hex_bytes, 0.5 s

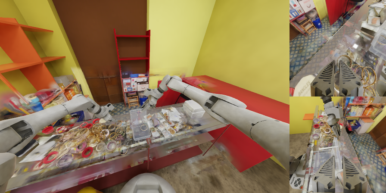R -25 496 551, -59 81 1, -6 -5 100, 31. L -289 636 540, 27 90 35, 79 0 -62, 18. Base. Camera 671, 0 54 84, 100 0 0

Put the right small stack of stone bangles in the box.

800800800800800800BDD8117FA8827FE80C7FFE5C800800800
